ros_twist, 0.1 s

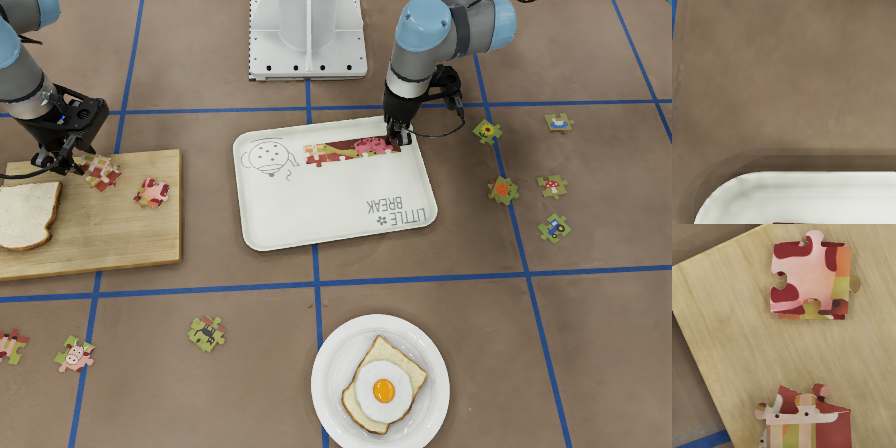R 359 -430 71, 0 0 -100, 94 -35 0, 44. L 303 164 17, 0 0 -100, 99 11 0, 0. Camera 852 -40 828, -41 8 -91, 8 100 5

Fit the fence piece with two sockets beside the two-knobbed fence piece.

right_twist: {linear: {x: -0.004, y: -0.001, z: 0.108}, angular: {x: 0.00, y: 0.00, z: 0.00}}
right_gripper: {position: 0.038}
left_twist: {linear: {x: 0.000, y: 0.000, z: 0.000}, angular: {x: 0.00, y: 0.00, z: 0.00}}
left_gripper: {position: 0.000}
